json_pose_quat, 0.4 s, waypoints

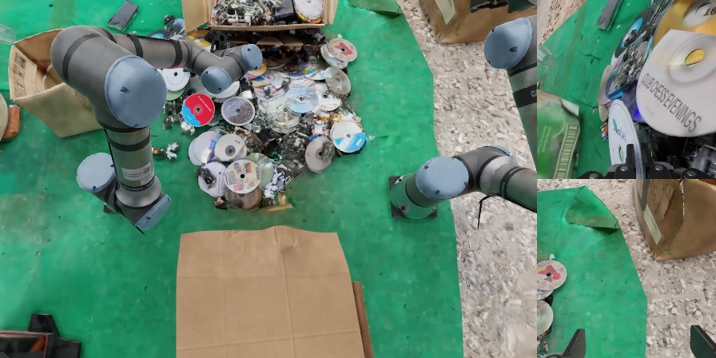R 370 -543 437, 48 -1 -88, -2 -100 0, 88. L 431 294 91, 26 78 -57, 22 -63 -75, 9. Camera -300 -13 1125, 30 1 -95, 2 -100 -1
{"right": {"position": [0.370, -0.543, 0.437], "rotation": [0.004, 0.969, -0.008, 0.248], "gripper": 0.088}, "left": {"position": [0.431, 0.294, 0.091], "rotation": [0.431, -0.885, -0.042, -0.169], "gripper": 0.009}}

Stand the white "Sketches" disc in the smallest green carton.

{"left": {"position": [0.396, 0.375, 0.217], "rotation": [0.368, -0.890, -0.170, -0.210], "gripper": 0.000}}
